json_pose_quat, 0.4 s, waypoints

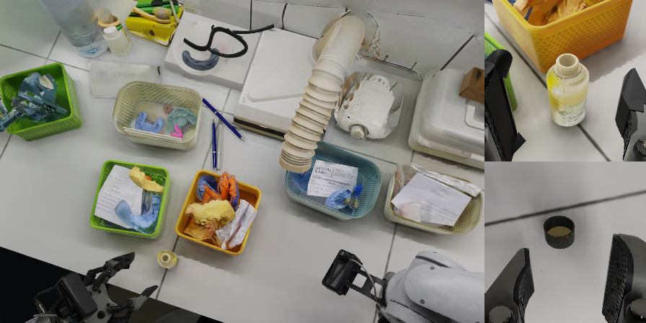R 249 -215 41, -2 -10 -99, 96 -29 1, 41. L 181 219 85, 78 -61 -12, -61 -79 0, 55. Camera 210 48 891, 25 7 -97, 26 -97 0
{"right": {"position": [0.249, -0.215, 0.041], "rotation": [0.035, 0.803, 0.594, -0.041], "gripper": 0.041}, "left": {"position": [0.181, 0.219, 0.085], "rotation": [0.214, 0.708, -0.244, 0.627], "gripper": 0.055}}

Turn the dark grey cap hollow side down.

{"right": {"position": [0.244, -0.226, 0.046], "rotation": [-0.101, 0.796, 0.580, 0.139], "gripper": 0.042}, "left": {"rotation": [0.214, 0.709, -0.243, 0.627], "gripper": 0.054}}
